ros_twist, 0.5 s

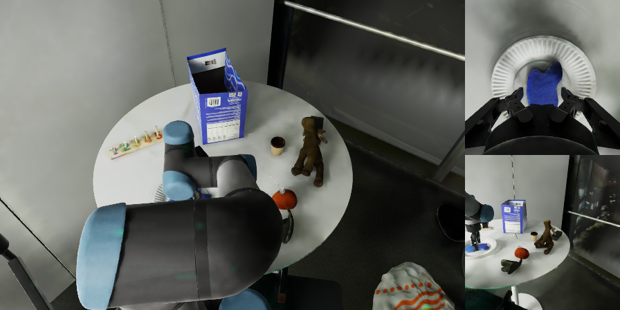R 345 228 21, 1 0 -100, -72 -70 -1, 85. Camera -202 -4 870, 66 11 -75, 17 -99 0

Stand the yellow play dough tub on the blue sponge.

twist: {linear: {x: -0.001, y: 0.000, z: 0.056}, angular: {x: 0.00, y: 0.00, z: 0.00}}
gripper: {position: 0.085}
